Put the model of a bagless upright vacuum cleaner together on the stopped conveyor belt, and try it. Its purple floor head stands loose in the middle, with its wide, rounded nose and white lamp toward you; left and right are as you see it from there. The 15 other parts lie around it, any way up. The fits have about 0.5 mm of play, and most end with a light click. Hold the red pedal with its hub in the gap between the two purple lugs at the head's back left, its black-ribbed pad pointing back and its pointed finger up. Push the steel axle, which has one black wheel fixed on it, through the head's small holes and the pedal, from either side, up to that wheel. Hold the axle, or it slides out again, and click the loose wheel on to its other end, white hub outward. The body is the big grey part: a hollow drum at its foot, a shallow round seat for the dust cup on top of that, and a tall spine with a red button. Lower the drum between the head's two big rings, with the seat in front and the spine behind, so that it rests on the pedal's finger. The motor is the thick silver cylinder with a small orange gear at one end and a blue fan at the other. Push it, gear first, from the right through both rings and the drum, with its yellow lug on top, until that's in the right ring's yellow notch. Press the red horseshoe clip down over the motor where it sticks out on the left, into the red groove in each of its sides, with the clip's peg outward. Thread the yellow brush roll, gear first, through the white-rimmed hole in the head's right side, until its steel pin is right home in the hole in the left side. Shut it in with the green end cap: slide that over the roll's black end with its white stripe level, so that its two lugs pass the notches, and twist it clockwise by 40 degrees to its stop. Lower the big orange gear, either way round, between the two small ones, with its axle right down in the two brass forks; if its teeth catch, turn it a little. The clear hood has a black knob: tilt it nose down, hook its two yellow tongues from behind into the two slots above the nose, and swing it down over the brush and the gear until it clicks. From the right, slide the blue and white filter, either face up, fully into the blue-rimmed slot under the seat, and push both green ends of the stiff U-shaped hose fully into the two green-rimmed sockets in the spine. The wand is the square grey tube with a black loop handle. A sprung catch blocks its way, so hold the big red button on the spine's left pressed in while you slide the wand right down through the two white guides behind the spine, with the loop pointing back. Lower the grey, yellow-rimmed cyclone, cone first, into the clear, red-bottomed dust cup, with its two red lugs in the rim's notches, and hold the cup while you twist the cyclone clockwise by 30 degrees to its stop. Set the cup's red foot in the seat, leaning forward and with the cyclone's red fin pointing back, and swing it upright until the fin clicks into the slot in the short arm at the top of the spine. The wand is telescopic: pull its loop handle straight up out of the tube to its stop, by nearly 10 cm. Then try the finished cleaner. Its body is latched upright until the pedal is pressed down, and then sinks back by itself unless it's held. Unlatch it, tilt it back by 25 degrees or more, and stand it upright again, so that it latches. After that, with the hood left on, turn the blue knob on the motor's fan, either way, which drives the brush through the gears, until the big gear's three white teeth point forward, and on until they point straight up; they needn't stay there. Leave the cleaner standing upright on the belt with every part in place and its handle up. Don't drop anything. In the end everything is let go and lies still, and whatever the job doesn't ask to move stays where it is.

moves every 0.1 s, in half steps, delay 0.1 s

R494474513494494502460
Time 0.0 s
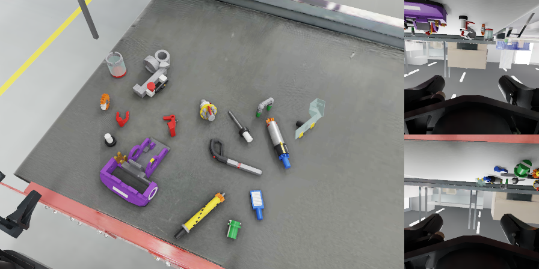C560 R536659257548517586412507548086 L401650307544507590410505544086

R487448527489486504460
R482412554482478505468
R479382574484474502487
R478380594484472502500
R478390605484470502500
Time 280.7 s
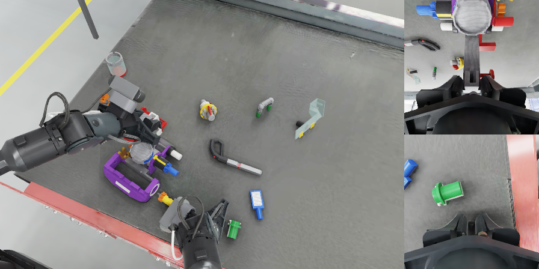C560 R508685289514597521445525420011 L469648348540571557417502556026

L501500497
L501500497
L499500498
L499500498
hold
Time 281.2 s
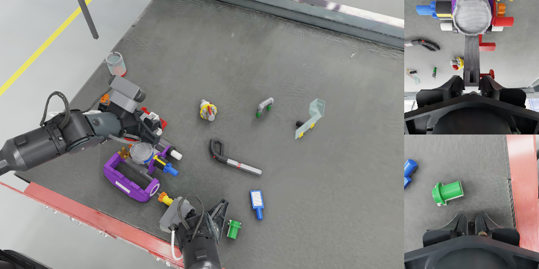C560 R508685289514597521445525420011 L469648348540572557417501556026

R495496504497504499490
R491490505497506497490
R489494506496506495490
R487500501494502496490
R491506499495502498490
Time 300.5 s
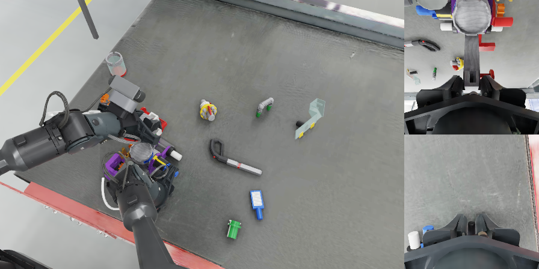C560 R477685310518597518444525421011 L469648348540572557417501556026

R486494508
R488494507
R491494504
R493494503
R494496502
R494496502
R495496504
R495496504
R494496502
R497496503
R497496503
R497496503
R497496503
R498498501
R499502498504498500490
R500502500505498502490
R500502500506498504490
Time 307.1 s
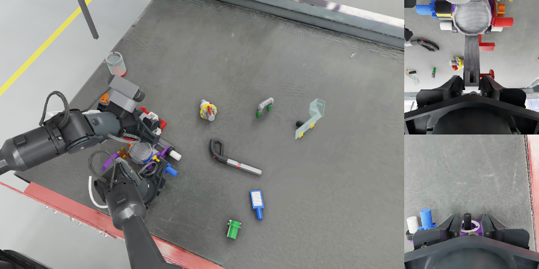C560 R471682311515597521444526422028 L469648348539572557417501555026

R507466491498500501500
R510478492
R515492494
R528506494495504493500
R532512494493504492500
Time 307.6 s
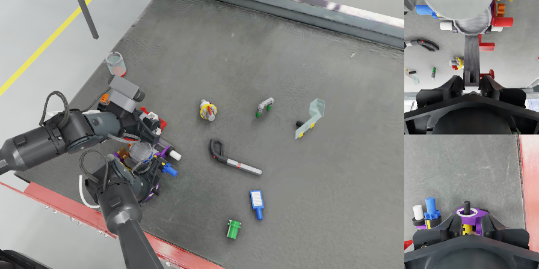C560 R468676311511597524444526421028 L469648348539572557417501555026

R533512496493504492500
R535512495493504492500
R530512495495504491500
R524512495495504493500
R518510495496502495500
R511510496
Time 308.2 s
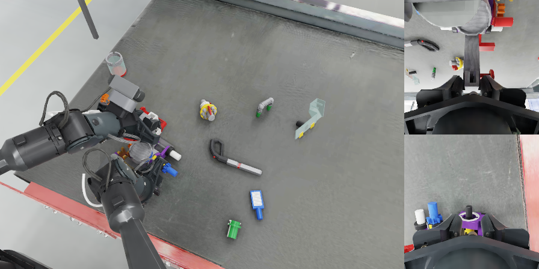C560 R470676311513597522443525422028 L469648348539572557417501556026

R507506497
R504504499
hold
hold
hold
R502502489497498499520
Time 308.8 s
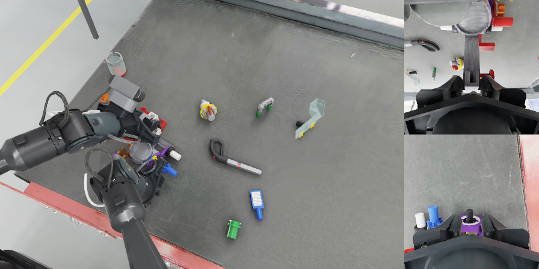C560 R471677310514597521443526422028 L469648348539572557417501556026

R506502476497498497520
R509502462494496496510
R508494454497494497500
R507492446497494499500
R507492440496494500500
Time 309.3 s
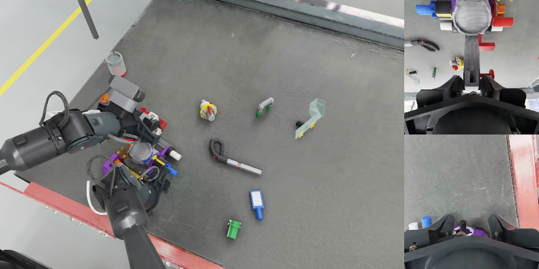C560 R474678304517597517445524420047 L469648348539572557417501556026

R498496445498494507500
R489498453502496516500
R472498466506498528500
R460496474507500536500
R454492481511502541500
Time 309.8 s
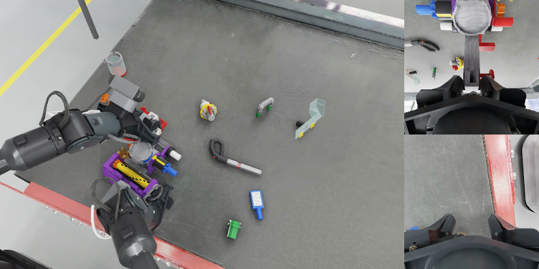C560 R474677293508598518445519419047 L469648348539572557417501556026

R455490483513506544500
R456486487515510546500
R457484488516512547500
R459478494520514548500
R461474500522516547500
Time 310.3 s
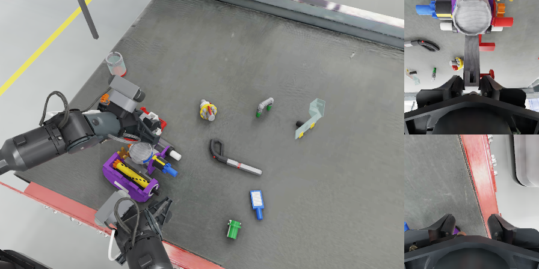C560 R470676289487596525438512422047 L469648348539572557417501556026

R467470504524520546500
R475466507524524546500
R483464513526526546500
R489462517527528543500
R500462522528530541500
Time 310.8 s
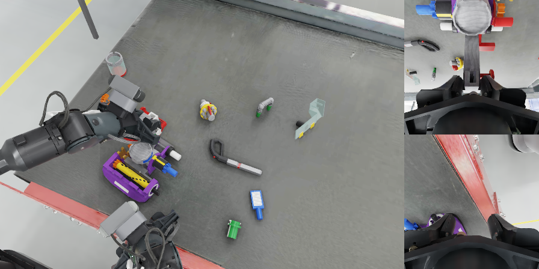C560 R467671285466584542426503433047 L469648348539572557417501556026

R507462523528532539500
R518462525529536536500
R525462527528538534500
R537462529529540532500
R547464527529544532500
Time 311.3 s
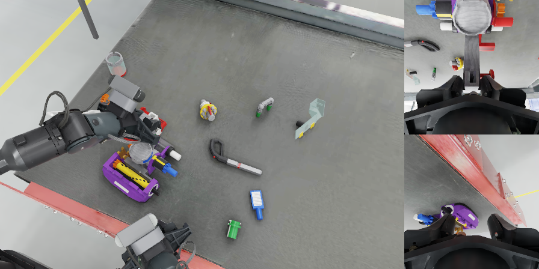C560 R472667284460570560415496448047 L469648348539572557417501556026

R559466527530546529500
R569468525531548525500
R581472521530552523500
R590476517530554523500
R597480512526554518500
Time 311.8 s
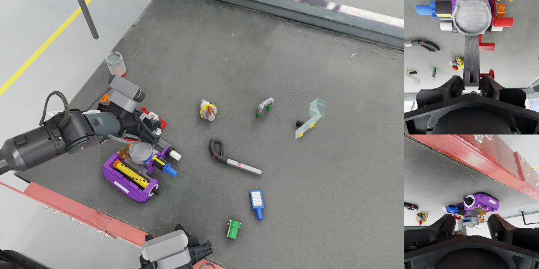C560 R482665284468555577406491468047 L469648348539572557417501556026

R602484508525554514500
R581484510521542509500
R583490505519542506500
R587492499519544504500
R583494499516540503500
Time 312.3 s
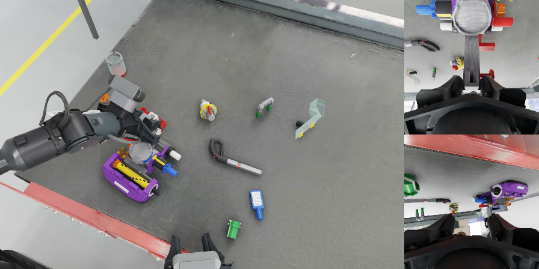C560 R498665281487543589401484494047 L469648348539572557417501556026

R588498495513542501500
R592504489512542498500
R582504490510538498500
R570518497499534492500
R560528505491530488500
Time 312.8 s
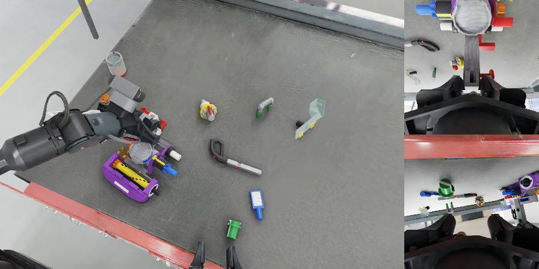C560 R511667277504538592402481512047 L469648348539572557417501556026

R546544515481524484500
R533548520476518481500
R524534519481514484500
R523520526489512487500
R523510532495510487500
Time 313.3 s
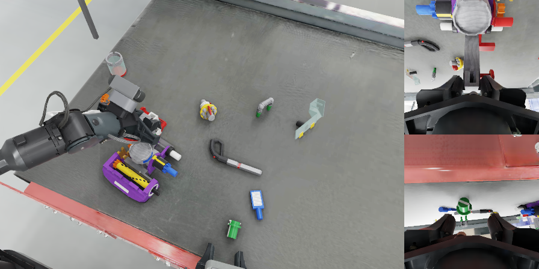C560 R516678277515552584403491523047 L469648348539572557417501556026

R522508535498508488500
R519502533500508489500
R517496534505506490500
R518492536507506491500
R519492538508506493500
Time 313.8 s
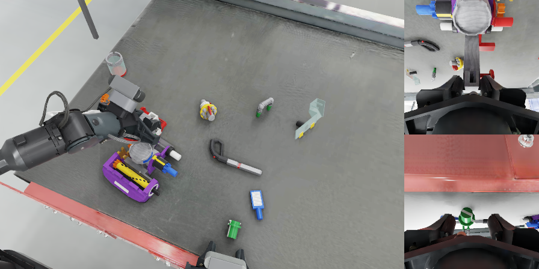C560 R517682279517557581403495524047 L469648348539572557417501556026

R517490540509506495500
R516488537511506494500
R514484531511506494500
R514480527512506493500
R514478527512506493500
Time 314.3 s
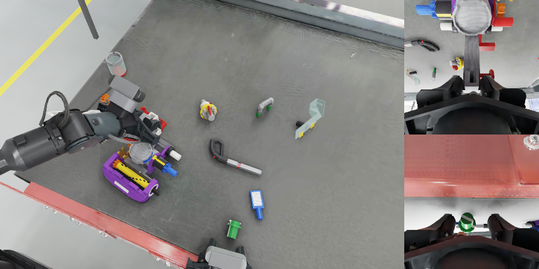C560 R517684280517559579403495524047 L469648348539572557417501556026

R514480527512506493500
R514480525511506494500
R512480521511506494500
R510484515509504496500
R507490508506504498500
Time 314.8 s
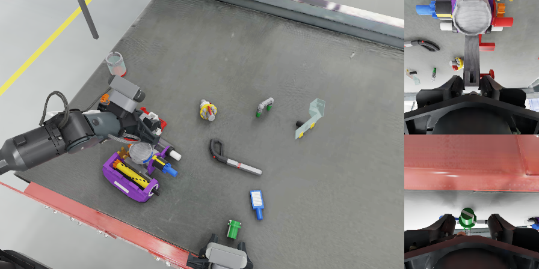C560 R518682283519555581403496525047 L469648348539572557417501556026

R503496503
hold
hold
hold
R505506509
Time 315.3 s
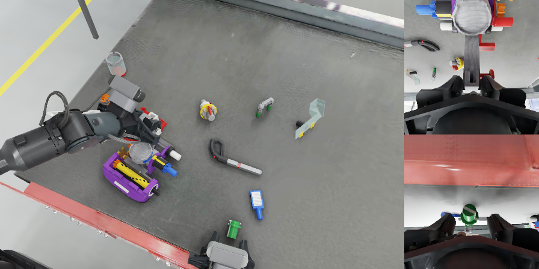C560 R519682284521554582404497527047 L469648348539572557417501556026

R508510516
R508510521
R505506519
R505504518
R503502514
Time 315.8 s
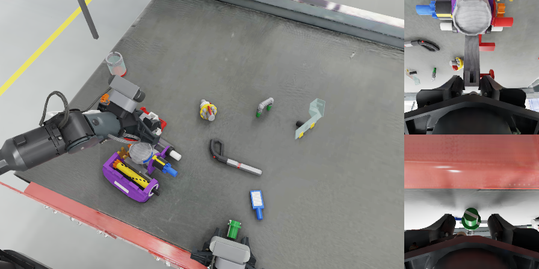C560 R520684286521555581404496528047 L469648348539572557417501556026

R501504515
R501504515
R504504516
R502500512
R501496508
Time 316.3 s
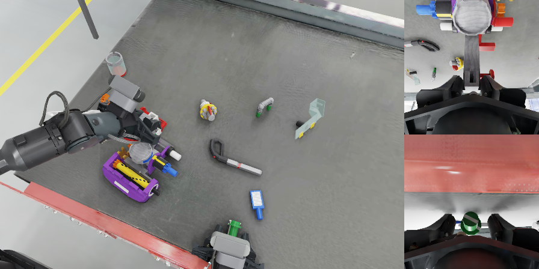C560 R521686289521555581404497527047 L469648348539572557417501556026

R501496504
R501496502
R500496500
R500496500
R500496500
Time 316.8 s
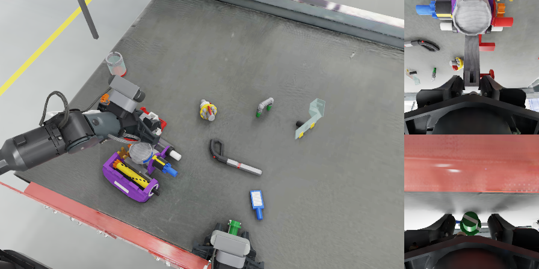C560 R521686290521555581404497527047 L469648348539572557417501556026

R500496500
hold
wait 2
R502498499499500498460
R502498499499500498460
R500500500499500498467
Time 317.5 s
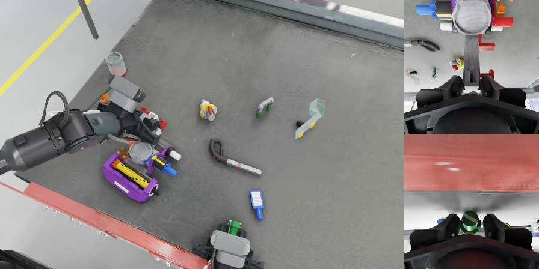C560 R521686290521554581404497527028 L469648348539572557417501556026

R500500500500500500478
R500502500500500500478
R500502500500502500478
hold
hold
hold
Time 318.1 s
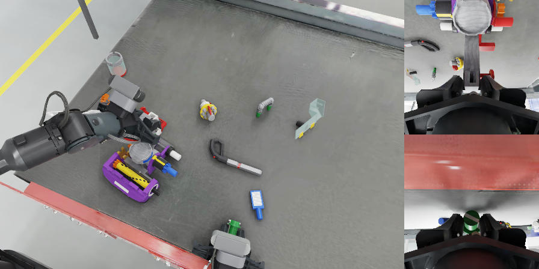C560 R521685290522554581404497528022 L469648348539572557417501556026

hold
hold
hold
R502484499
R502468499
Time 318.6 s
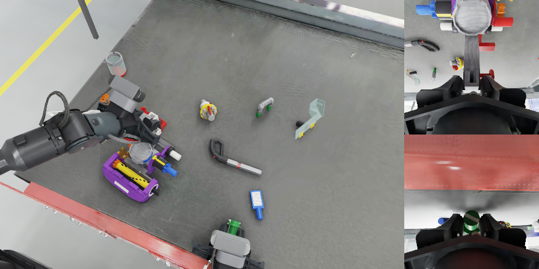C560 R521685290522554581404497528022 L469648348539572557417501556026

R491452504499494498490
R479444506499488498490
R459446511500474494490
R443452513500464489490
R435460514501458485490
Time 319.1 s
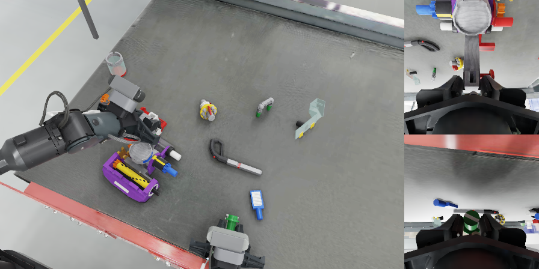C560 R518676291517552583402499521022 L469648348539572557417501556026

R430464514499454481490
R431466511499454479490
R432468507498454477490
R437472503497454475490
R442474500496456474490
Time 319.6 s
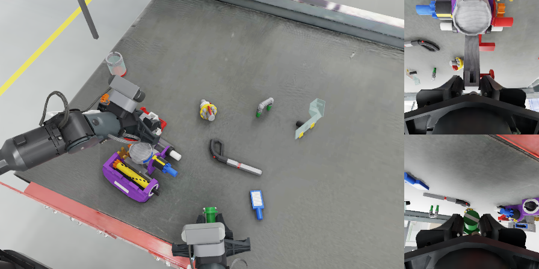C560 R505669294497552586402513489022 L469648348539572557417501556026

R448478498496458472490
R452480497496460472490
R457482495497462469490
R460484491497464469490
R467488491496464467490
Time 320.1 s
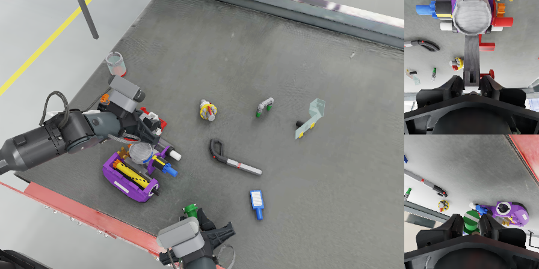C560 R495666294484556581413531462022 L469648348539572557417501556026

R471490492494466466490
R476492492494468466490
R479494491493468464490
R484498491492470462490
R488502492492470462490
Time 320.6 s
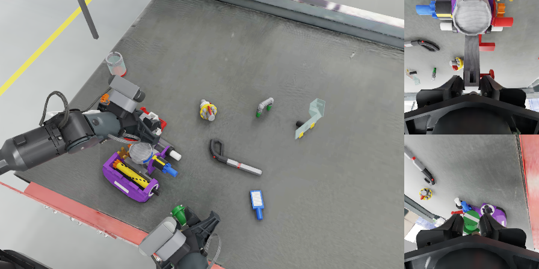C560 R490664293479562576432546443022 L469648348539572557417501556026

R495506493490474461490
R500510494488474462490
R504512494487476460490
R507514495488474457490
R511514496487476456490
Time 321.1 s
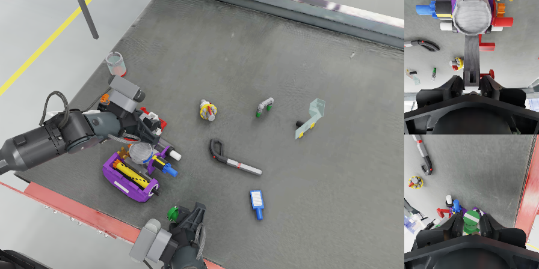C560 R489664292482570569458558430022 L469648348539572557417501556026

R516516496486478456490
R521516499486480456490
R523516500485480454490
R526514501484482453490
R530514501484482453490
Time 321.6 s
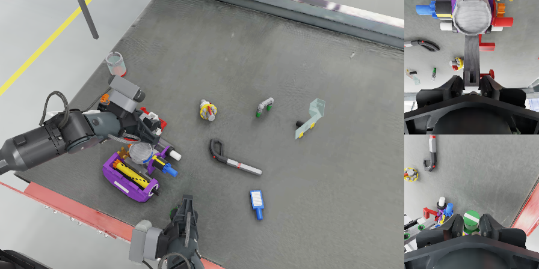C560 R490666294491578562488561422022 L469648348539572557417501556026

R536514504483484451490
R540512504483484451490
R543510505483486449490
R544508505482488447490
R547508506482488447490
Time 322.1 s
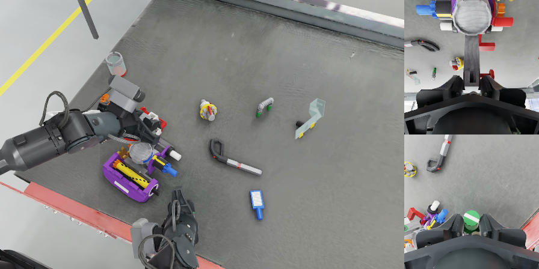C560 R493668297507583555518554418023 L469648348539572557417501556026

R550506507483490444490
R552502508483490444490
R555500509482492442490
R557496510484492442490
R557494510484494442490
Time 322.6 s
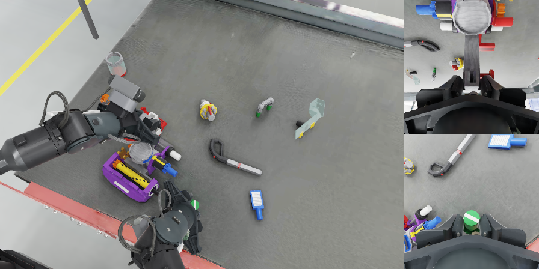C560 R496670302523583551540540417023 L469648348539572557417501556026

R557490510484496442490
R557486510484496440490
R557488510484498440490
R557488510485498439490
R557492508488500447490
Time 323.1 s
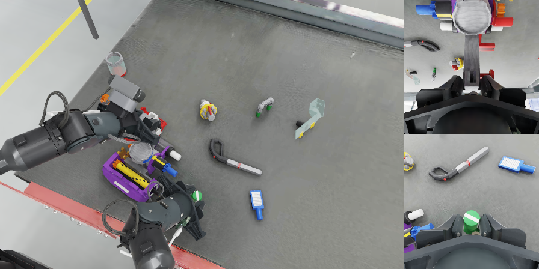C560 R499673308539579548557520420023 L469648348539572557417501556026

R559490503490504457490
R558486501493506464490
R556480496496508467490
R559476493498510471490
R560476490499510475490
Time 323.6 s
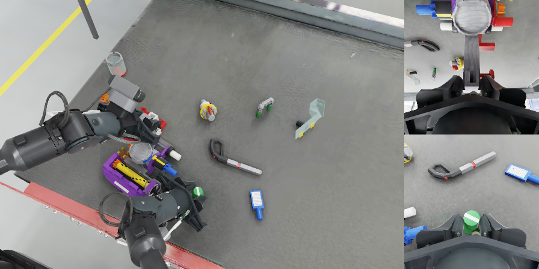C560 R499677311547576546563508423023 L469648348539572557417501556026

R561476492500512477490
R559480493500512477490
R557480491500512477490
R553474488500510478490
R553468486500510478490
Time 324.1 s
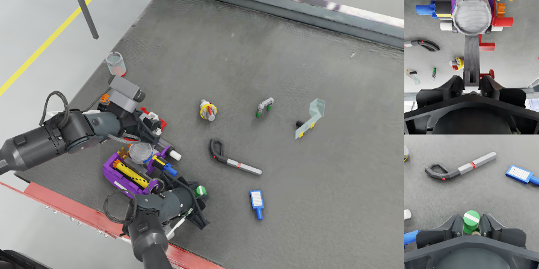C560 R501680313548575546564506423023 L469648348539572557417501556026

R552466485500512478490
R553466482500512478490
R553466482500512478490
R548468480500512478490
R541474478498512484490
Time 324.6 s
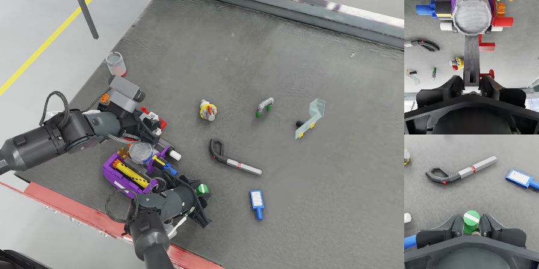C560 R503678314549573547564506423023 L469648348539572557417501556026

R531484480498510488490
R522492485496508491490
R514496491498506494490
R509498495
hold
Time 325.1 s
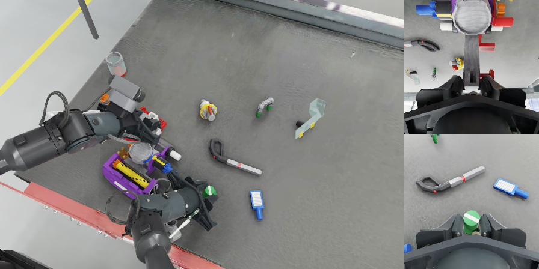C560 R507676311556570544560502420023 L469648348539572557417501556026

hold
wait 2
R500506500
R500512500
R500518500497500499490
R500522500
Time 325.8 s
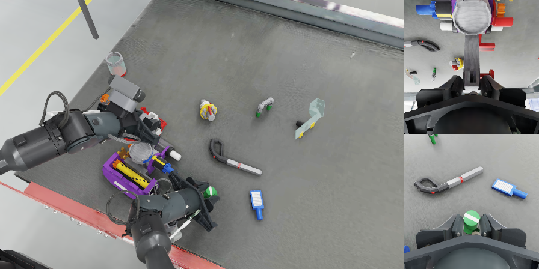C560 R508676311557570543560502420023 L469648348539572557417501556026

R499524503
R499526503496500501490
R497528503
R496528501
R494528502496500501490
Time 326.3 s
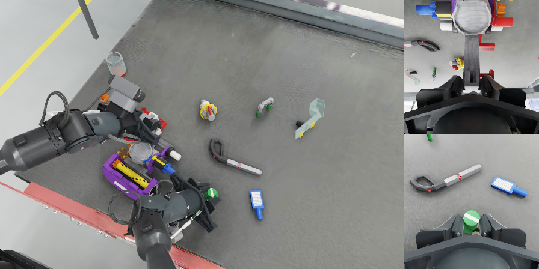C560 R509679311557570542559501419023 L469648348539572557417501556026

R495530504
R495522504
R495516504
R495510504
R495510504
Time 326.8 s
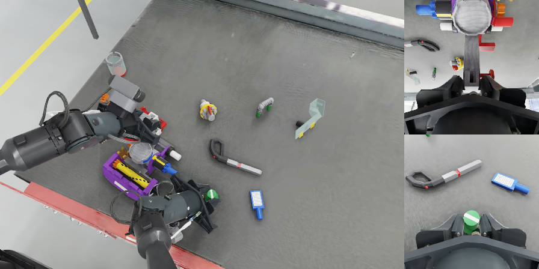C560 R509681311558571541558500419023 L469648348539572557417501556026

R496510501
R496510501
R496508501
R498504501
hold
hold
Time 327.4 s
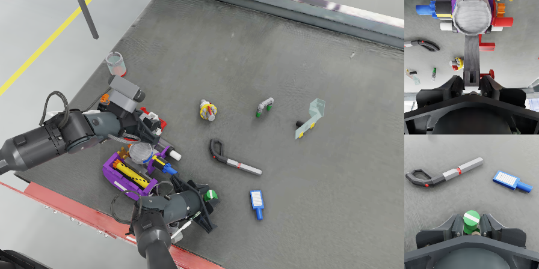C560 R508683311557571541559500419023 L469648348539572557417501556026

R500500500500500500514
R500500500500500500512
R500500500500500500509
hold
R492492495
R485482489
R479474484
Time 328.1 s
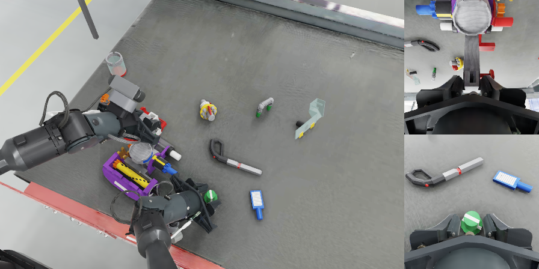C560 R508683311557571541559499419033 L469648348539572557417501556026

R476468481
R475464479
R475462479
R482470486
R490480491
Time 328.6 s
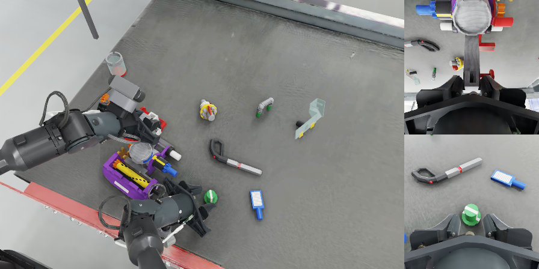C560 R504678308557571541559499419033 L469648348539572557417501556026

R494486496
R495488498
R495488498
R496488500
R497490499
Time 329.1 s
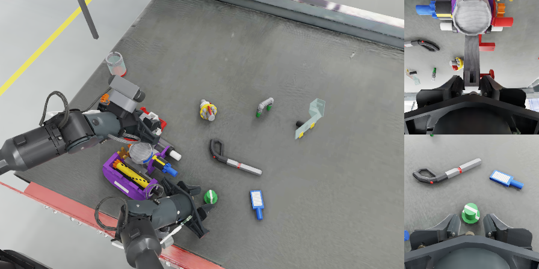C560 R503677307557571541559499419033 L469648348539572557417501556026

R497494499
hold
hold
hold
hold
R500502500497500503515
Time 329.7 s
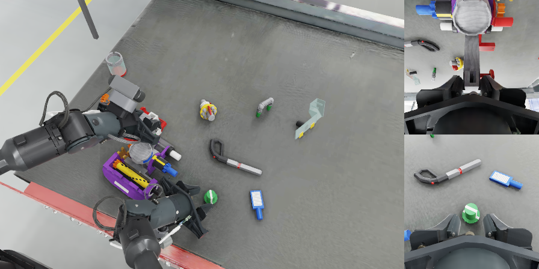C560 R503676307557571541559499419033 L469648348539572557417501556026

R503502501496500506515
R503502501493498509508
R503502503492498514500
R501502504491498516500
R500502504491496516500
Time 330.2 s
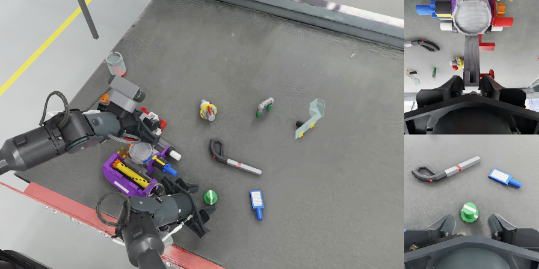C560 R503676307554575538559498419047 L469648348539572557417501556026

R498504507491496516500
R497504508492496518500
R497504508492496518500
R497502508492496518500
R495502508494496517500
